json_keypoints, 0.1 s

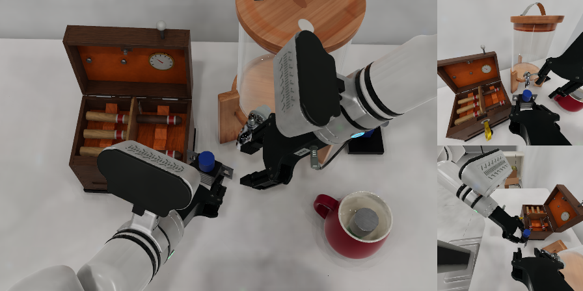R 372 -47 178, 4 54 -84, 100 -7 0, 40. L 370 18 139, 67 -34 -67, -46 -89 -1, 36. Camera 111 6 768, 44 -2 -90, -4 -100 0
{"right": {"points": [367.9, -111.8, 279.6, 342.6, -45.1, 178.5, 402.2, -49.4, 178.5]}, "left": {"points": [289.8, 58.8, 218.7, 356.8, -6.6, 138.6, 382.5, 42.8, 139.1]}}

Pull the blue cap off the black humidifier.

{"right": {"points": [367.9, -111.8, 279.6, 342.5, -45.1, 178.6, 402.4, -49.4, 178.5]}, "left": {"points": [281.6, 49.4, 195.1, 351.0, -11.0, 116.1, 368.8, 19.7, 116.2]}}
